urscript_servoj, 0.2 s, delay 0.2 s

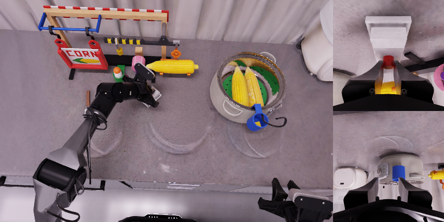R joints -29 31 -35 26 49 -30, 198 -327 172, 81 -10 -57, 12 99 0, 36. L joints -18 130 -113 -23 44 35, 540 58 58, 48 -44 -76, 67 74 0, 15. Camera 139 0 772, 40 -1 -91, 3 -100 2
servoj([-0.5001, 0.5433, -0.6129, 0.4477, 0.8613, -0.5309]) # right
rq_move(149) # right
servoj([-0.3184, 2.2671, -1.9763, -0.4052, 0.7651, 0.6194]) # left
rq_move(211) # left

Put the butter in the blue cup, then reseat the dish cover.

rq_move(153) # right
servoj([-0.3189, 2.2682, -1.9391, -0.4212, 0.7251, 0.6401]) # left
rq_move(255) # left
